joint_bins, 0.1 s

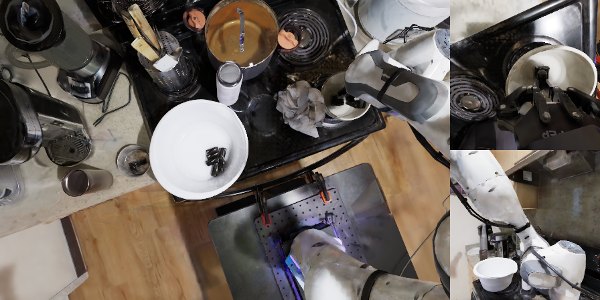R joints -39 17 5 -134 14 148 -116, 429 -266 74, 4 15 -99, -93 37 2, 15. Camera 351 167 916, 6 -3 -100, -37 -93 0

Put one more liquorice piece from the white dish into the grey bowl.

128 129 128 128 128 129 128 8
